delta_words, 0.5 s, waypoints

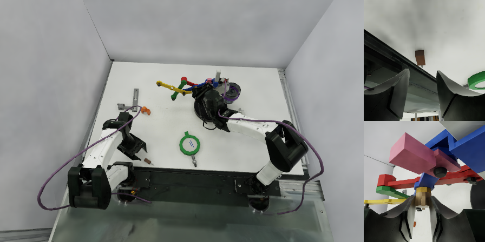R 73 733 558, -21 23 95, 69 72 -3, 22. L -196 872 281, 12 99 -2, 58 -6 82, 41. Camera 930, 0 88 47, 100 0 0

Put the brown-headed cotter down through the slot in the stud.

R right 1 away 1 tipaway 0 close 22 L right 7 up 3 near 8 tipnear 7 ccw 3 tipright 5 close 1
